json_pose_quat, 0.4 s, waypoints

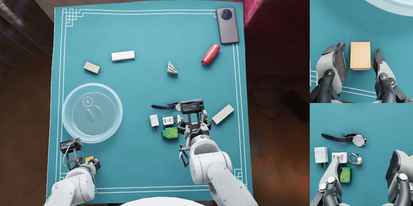R 324 -118 114, 66 10 -74, 12 -99 -2, 75. L 164 255 18, 25 7 -97, 27 -96 0, 42. Camera 237 11 992, 15 -1 -99, -2 -100 0
{"right": {"position": [0.324, -0.118, 0.114], "rotation": [0.031, -0.932, -0.054, -0.357], "gripper": 0.075}, "left": {"position": [0.164, 0.255, 0.018], "rotation": [0.020, -0.982, -0.136, -0.129], "gripper": 0.042}}

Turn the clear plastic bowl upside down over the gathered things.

{"right": {"position": [0.396, -0.203, 0.183], "rotation": [0.038, -0.901, -0.059, -0.427], "gripper": 0.076}, "left": {"position": [0.171, 0.264, 0.065], "rotation": [-0.048, -0.971, -0.182, -0.146]}}
